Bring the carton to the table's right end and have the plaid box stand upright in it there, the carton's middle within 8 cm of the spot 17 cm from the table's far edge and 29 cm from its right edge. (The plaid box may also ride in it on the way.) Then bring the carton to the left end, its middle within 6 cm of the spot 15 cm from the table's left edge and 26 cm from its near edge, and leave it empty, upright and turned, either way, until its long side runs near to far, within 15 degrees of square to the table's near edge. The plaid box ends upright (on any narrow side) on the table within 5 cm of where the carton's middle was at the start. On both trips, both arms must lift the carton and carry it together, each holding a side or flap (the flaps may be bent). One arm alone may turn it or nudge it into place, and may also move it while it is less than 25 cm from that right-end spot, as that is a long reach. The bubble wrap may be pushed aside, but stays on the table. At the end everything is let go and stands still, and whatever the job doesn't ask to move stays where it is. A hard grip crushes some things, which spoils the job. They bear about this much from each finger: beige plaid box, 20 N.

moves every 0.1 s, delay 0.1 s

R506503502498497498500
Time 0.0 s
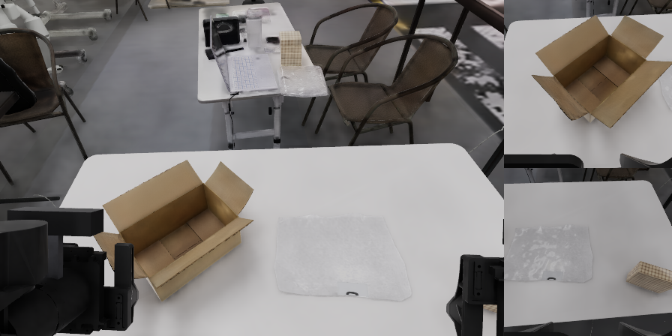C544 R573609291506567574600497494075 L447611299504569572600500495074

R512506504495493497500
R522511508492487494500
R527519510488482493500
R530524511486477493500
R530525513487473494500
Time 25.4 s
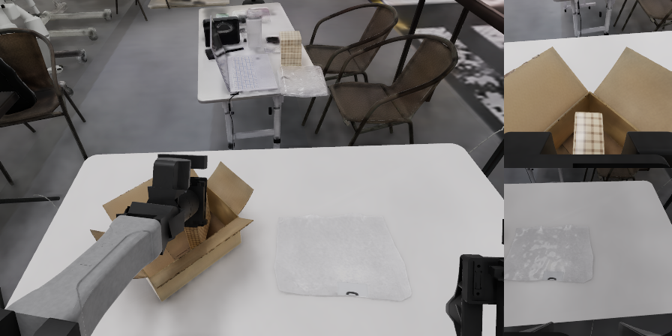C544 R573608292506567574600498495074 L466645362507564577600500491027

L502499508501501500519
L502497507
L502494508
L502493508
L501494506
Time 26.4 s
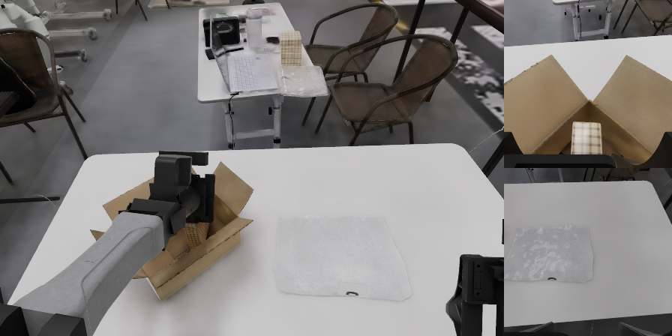C544 R573608292506567574600498495074 L466645364507563578600500491053

hold
hold
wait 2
R487502502500502503495 L500490490498498497500
R475503503500504506495 L499481481496497495500
R456506505500509510495 L496466469495493490500
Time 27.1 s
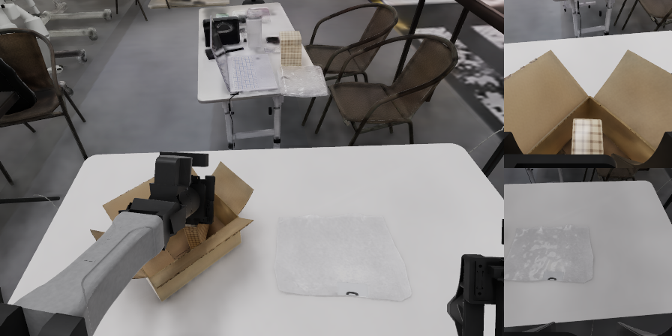C544 R572608292505567574600498494069 L466646363507566575600500491053

R444509507499512514495 L494448462496490486500
R438512509499516516495 L488433459497488483500
R438514511499519518495 L483432460496486481500
R437513512500521518495 L479438463494485480500
R437511514502522518500 L477439469494485479500
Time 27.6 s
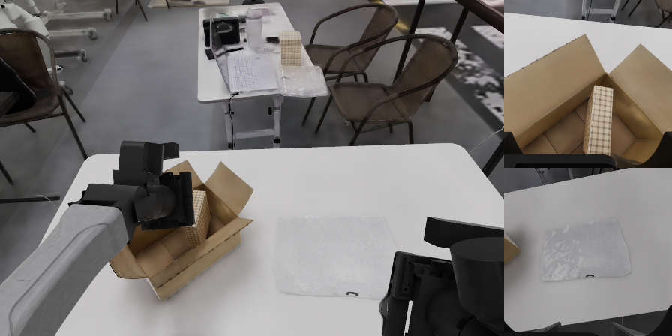C544 R547612293501569572598513486057 L459632347507576565599486505053

R436510515503522518500 L477436476497485479500
R436510514503522519500 L477432478499485479500
R435511514503522519500 L475439479500485479500
R434510515504521519500 L474449479500485479500
R433511515504520519500 L472467479499486479500
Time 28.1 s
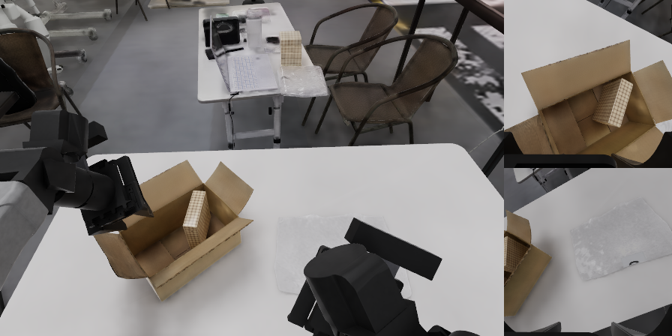C544 R519616296501568573589533469057 L444616336512582555590467529053

R433511514504519520500 L470478480498486479500
R433512513505519520500 L471490481497487480500
R432512513505518520500 L471498483497487481500
R431513513505517520500 L479510486498489484500
R431513513505517521500 L486523485496492485500
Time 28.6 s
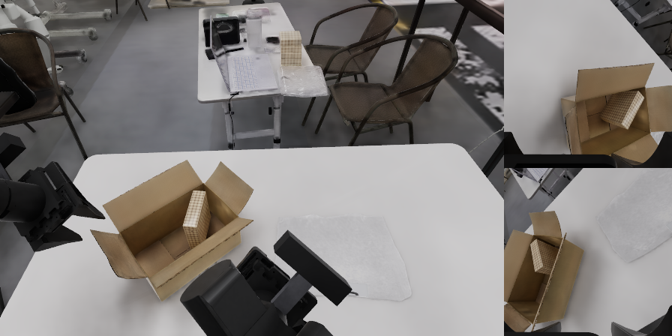C544 R491619300499564577572553456057 L426613330520582554573451548053

R433513512505516521500 L498517488497495489500
R435514511505515521500 L505503492499498493500
R446513509504512518500 L509495496501499496500
R456513507503510515500 L509494496
R474510505502508509500 L508495496
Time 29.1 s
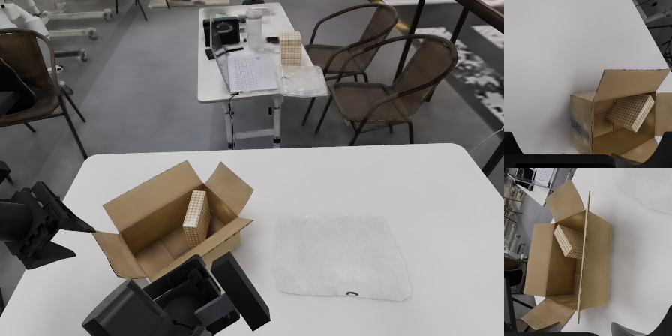C544 R465622304496559581551571451057 L423620327525582552565446554053

R486508504502505505500 L507495496
R493508502501504503500 L506494496
R495510501 L504492497
R495511500 L502494498
R495511500 L501497499
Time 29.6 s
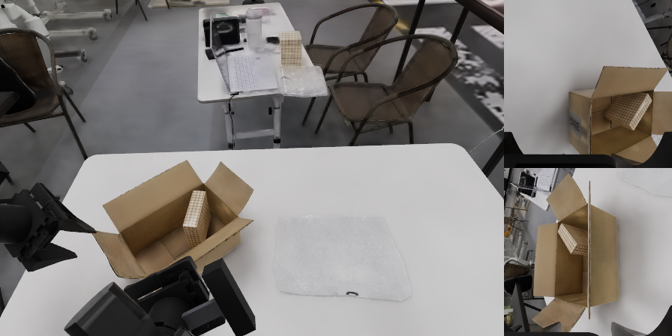C544 R461622305496557582543575450057 L424619326526581553563445554053

R495511499
R496509499 L500503500
R498504499 L500503500
L500502500
hold
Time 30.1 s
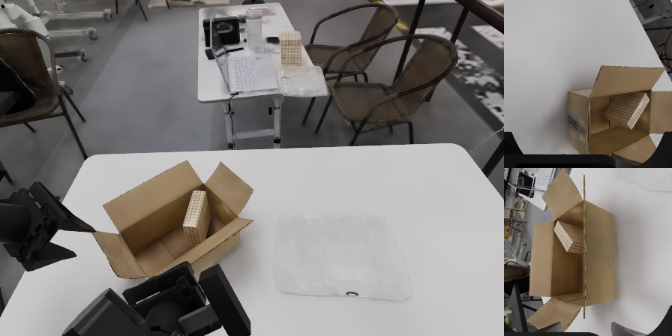C544 R460625305497558582543575449057 L424618326526581553563444554053

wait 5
R497504506500499499500 L503506505
R494508512499500499500 L505510508
R493514520498500498500 L508520513
R494521523497499496500 L510531515
R500524525496499496500 L509539515496499499500
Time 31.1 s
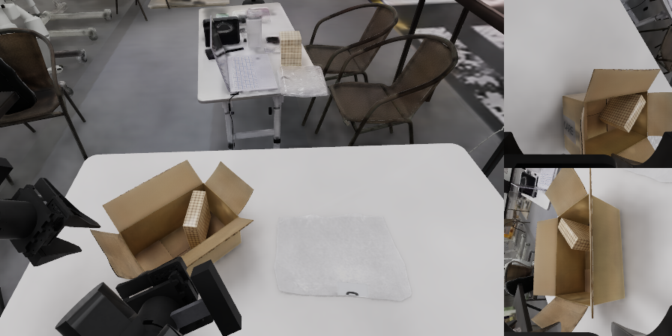C544 R456626308496556582541576450057 L426619329525579556565443551053

R504525527496499496500 L508545515494499499500
R504521523497499497495 L505543512493498499495
R502517519497498498495 L504539510494498500495
R500511511498498499491 L501528505495498500491
R499505507498498500491 L500520502496498500491
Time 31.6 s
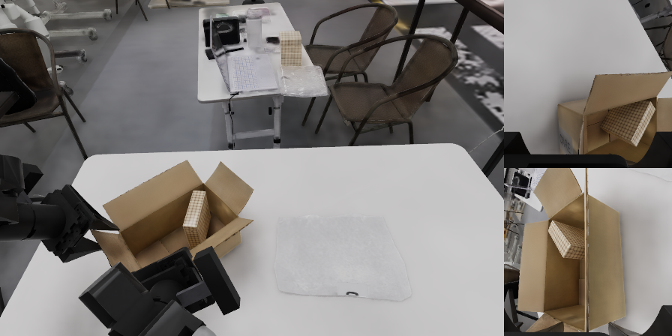C544 R457633317499558581543573448049 L429629335526579555565443551045

R500503504498498500491 L499516500496498500491
R501503504499498500491 L499515500496498500491
R502505503498498499491 L499515500496498500491
R503506503498498499491 L499515500496499500491
R504506502498499498491 L499514500496499500491
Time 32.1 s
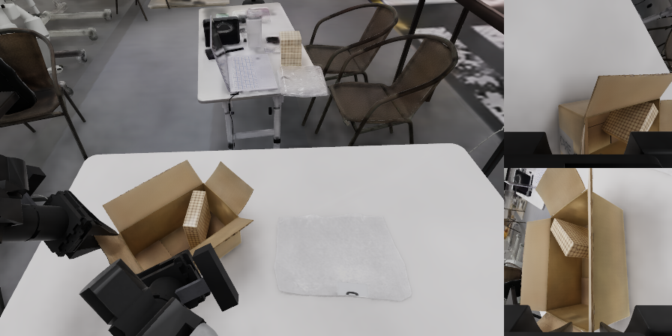C544 R456633318498558581543574448027 L429630336526580555564444552022

R503506502498499498491 L499510499497499500491
R501505500499500499491 L500504499499500500494
R500503499499500499493 L500500500500500500494
R500501499500500500495 L498500499500500500496
R500499500500500500495 L497501499
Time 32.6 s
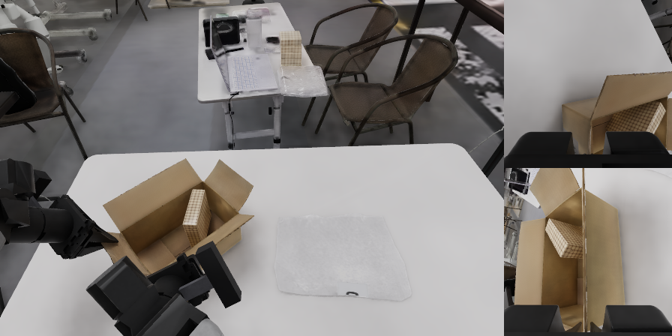C544 R457635318498560580545572447007 L429633336526581553564444553004

L497500499
L498501499500500501505
hold
hold
R500497499 L499497499
R500493499 L500493499
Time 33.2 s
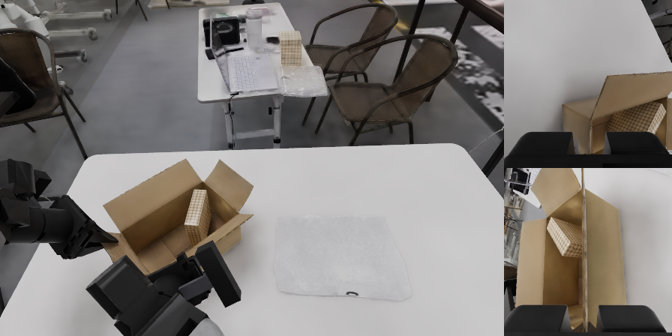C544 R456634318498559580544573448002 L430633336526581553564444553004

R500486499 L500485500
R499479500 L499478501
R498473501 L498471503
R498471504503502503500 L497468507504500501500
R498477505504502503500 L498474509505500501500
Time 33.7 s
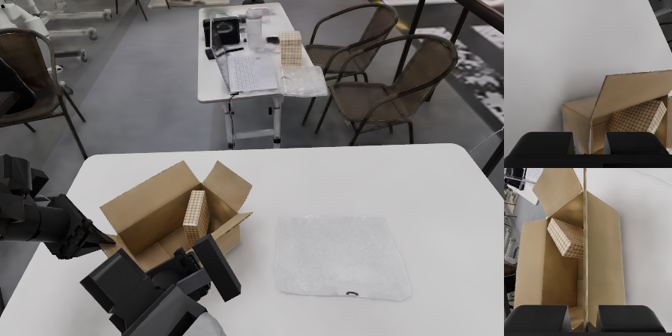C544 R457630317498562578548569446002 L430630333526583550563447556004

R499483505504502503500 L499480509505501500500
R499488504503502502500 L500486508504501500500
R499489504503502502500 L500486508504501500500
R499489505504502503500 L500485508505501500500
R499489505504502503500 L500485508505501500500
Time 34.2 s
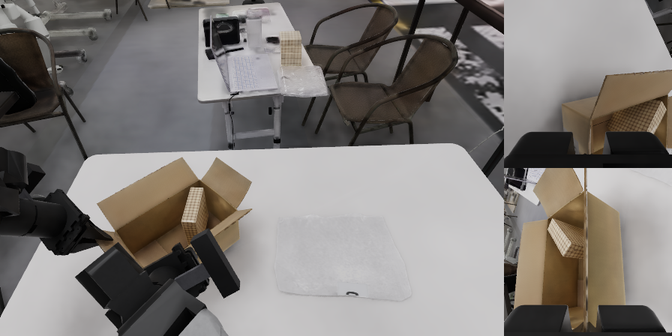C544 R457628317498562578547570446002 L429628334525583549564447556004

R500490504503502502500 L500487507505501500500
R501493502 L501491505503501499500
R501494501 L502494503
R501496500 L502496502
R501498499 L501499501
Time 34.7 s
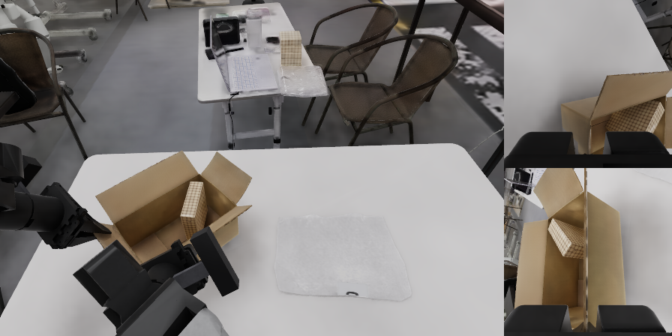C544 R456626318497560580545572447002 L429625335525582552564446554004

R501498499 L501499501
R501498499
R501498499
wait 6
R501491500 L501492500
R501484500 L501485500
R507477503 L507483503501499500500
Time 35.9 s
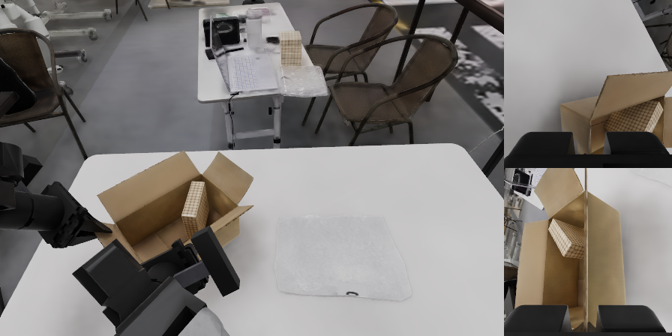C544 R457624318498560580545572447002 L430623335527581552564445554004

R513476506 L513486506
R521482508500498501500 L518493506501497501500
R527482509500497501500 L524493506500496500500
R532485509500496501500 L528494506500496499500
R532487507500496501500 L528495504500495499500
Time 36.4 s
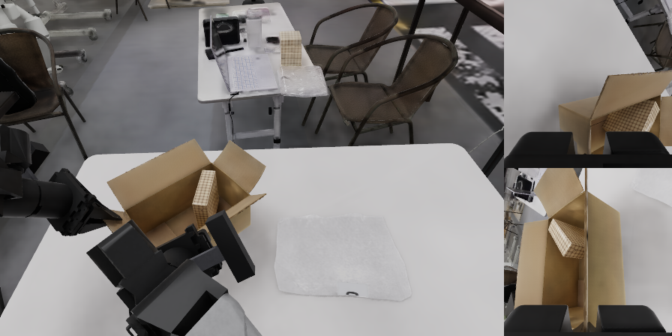C544 R464619321500560580544572447002 L437618338530578555563441550004

R533490507500495502500 L529496504501494499500
R535493507500495502500 L531498502501494499500
R537495506500493502500 L532498500501493498500
R539496506500493501500 L533498500501492498500
R536497505500493501500 L531497499501492498500
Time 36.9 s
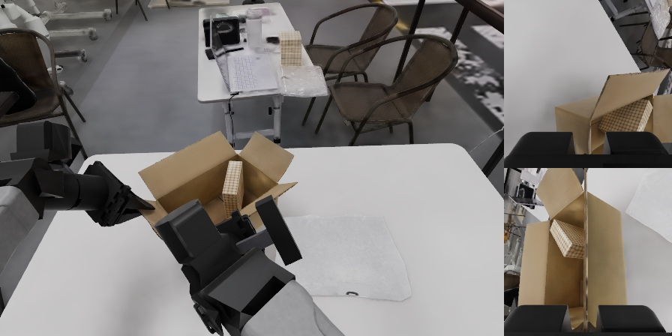C544 R480617326498558581543574448002 L452617343534573559559434547004

R536501505500493501500 L531499499501492498500
R536504506500492501500 L530501499502491498500
R538507506499492501500 L532503499502491497500
R527506502499493500500 L522502496500492498500
R526506502499493500500 L522502496500492498500
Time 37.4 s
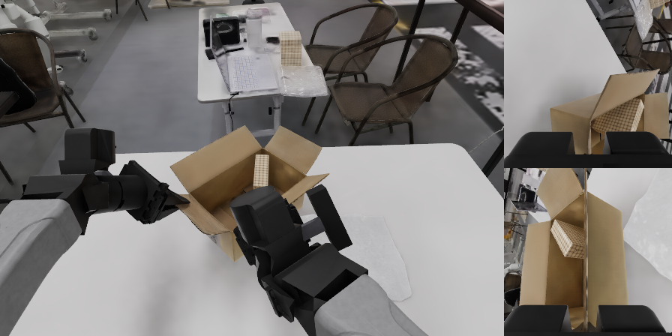C544 R496618331495558581543575450002 L468618347537567565553428545004

R529506504500493501500 L525500497502492497500
R537507506500492502500 L531501499504492496500
R528506502500493501500 L523501496502492497500
R527505502500492501500 L522501496501492497500
R528504504501492501500 L525499497503492496500
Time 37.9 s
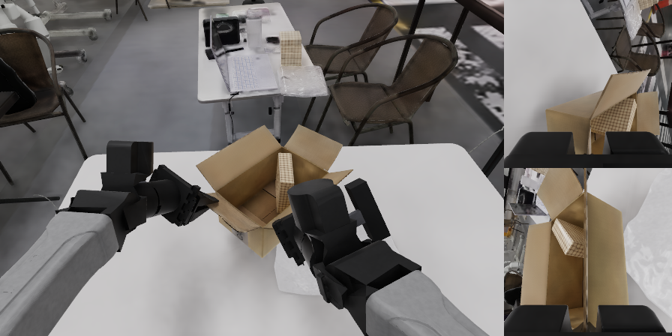C544 R510619335492558581544575451002 L481620350538561569547423542004

R536504507501492501500 L531499500504492495500
R527504502500493500500 L523499496502493497500
R527504502500493500500 L523501497502493496500
R530506504500493501500 L526504499502493495500
R538508506500493501500 L533506500503493495500
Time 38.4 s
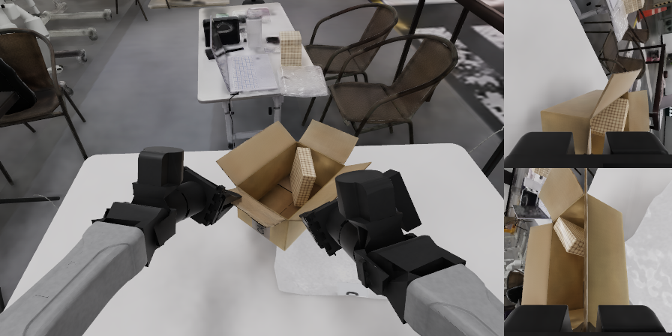C544 R522619339488556582544577454002 L493619352539553576541417537004

R528509502500493500500 L525509498500494496500
R529512502500494499500 L526515499499494495500
R532514503499494499500 L529519501499494495500
R540514506499493499500 L536520503500494494500
R529515504498493499500 L525520501498493496500
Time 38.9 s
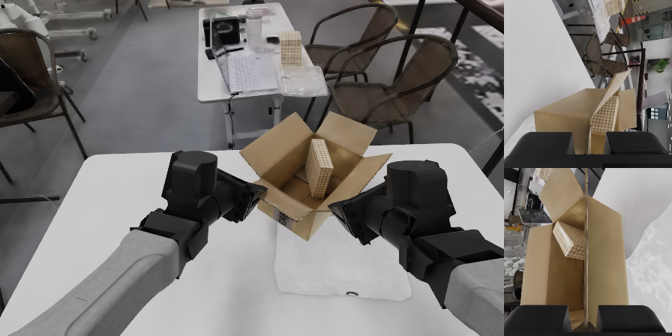C544 R537617343485554583544579457002 L506617354540542581534411530004

R527515506499493500500 L523519502499493496500
R528514509499493501500 L525516506501493496500
R535514513500493501500 L531516508502492496500
R525513511500493501500 L522514506500492497500
R526509511500493501500 L523509508501492497500
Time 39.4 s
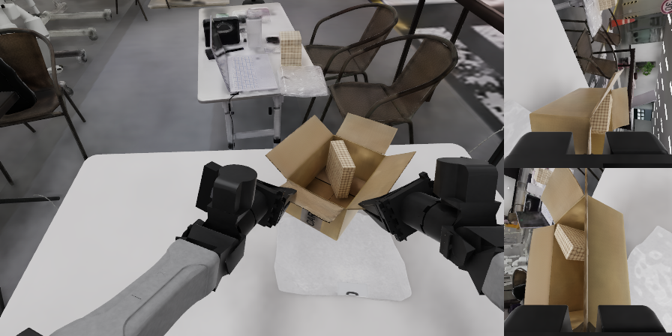C544 R551619345483554582544579457002 L521621356541536583527408527004

R529504513501493501500 L526504511503493496500
R536502516502493501500 L534501513505493495500
R526505511502493501500 L524503509503493497500
R526508511501493501500 L524506508502493498500
R529508513501494501500 L526506511503493497500
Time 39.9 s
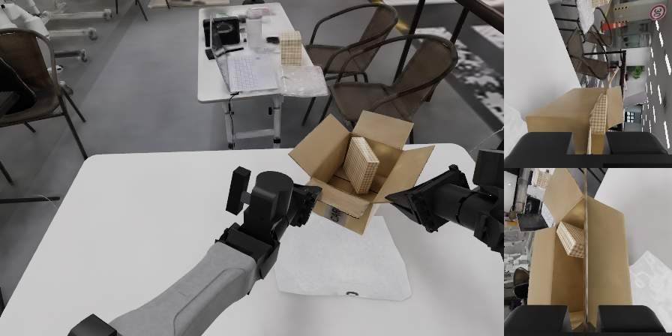C544 R565619350480554582545579459002 L533622359541530586521405523004

R537507515502493502500 L534505512505493496500
R526508510501494502500 L524505508503493497500
R526509510501494501500 L524506508502493498500
R529508512501494501500 L527505511502493498500
R525507511502494501500 L523504510502493498500
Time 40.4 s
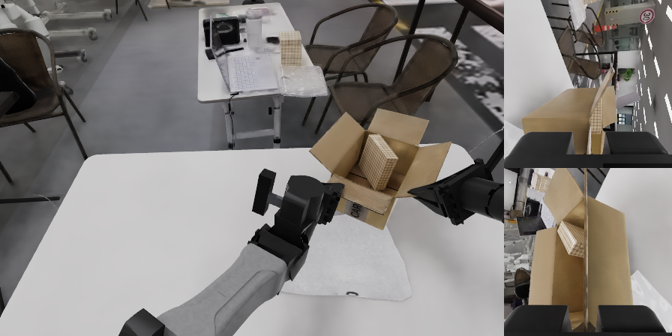C544 R578619354478554582545580460002 L546623362540523589517403517004

R526513509501494502500 L524509507502493498500
R525516510501494502500 L523512508501494498500
R517515508501494502500 L515511507500494499500
R514520506500494502500 L513516505499494499500
R513521506501495501500 L511517505500495499500
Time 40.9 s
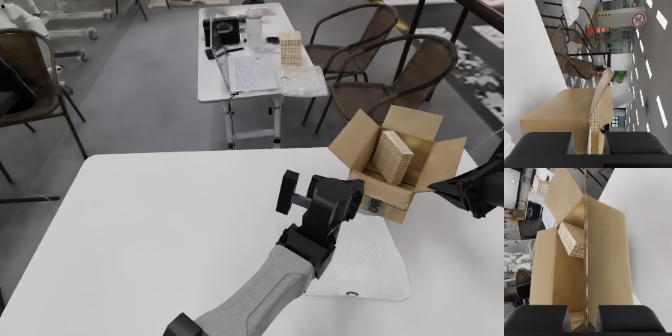C544 R589621357476553582545581461002 L557624365539518590514402514004

R509518505501495501500 L508514505500495499500
R505520502501495501500 L504517502499495500500
R501518502501495501500 L500517502499495500500
R499515502501495502500 L498514502499495500500
R499519501501495502500 L498517502499495501500
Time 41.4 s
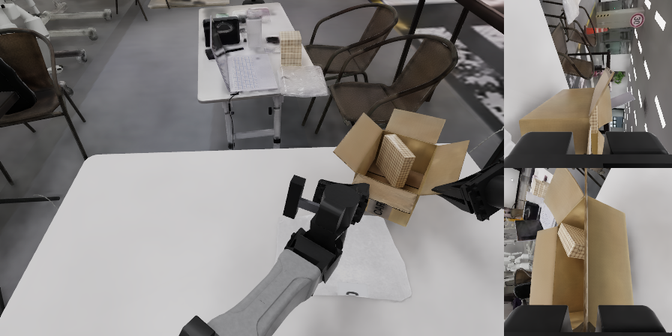C544 R592624358476553582545580461002 L560628366539517590513402513004

R499522501500495502500 L498519501498495501500
R498526500500495502500 L498521501498495501500
R499529499499496502500 L498524500497496502500
R499531498498496502500 L498526500497496502500
R499533497498496502500 L498527499497496502500
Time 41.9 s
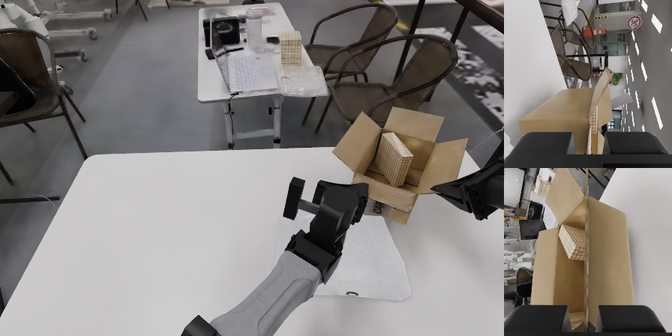C544 R592624359475551583546581464002 L560629367538515591511401512004

R499530497498496502527 L498525499497496502525
R499529496497497503527 L498524498496496502525
R499527497497497503516 L498523498496497503516
R499526497497497503500 L498523498496497503500
R498525497497497503500 L498523498496497503500
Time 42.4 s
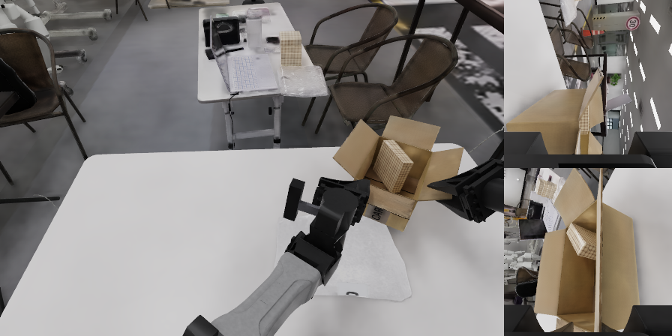C544 R592626359475550583547581465029 L560629367538514591511401511029

R498525497497497503500 L498524498496497503500
R498523497497497502500 L498523498496497503500
R499517497497498502500 L499519498497497502500
R499507499 L499512498498498501500
R500500500 L499507499
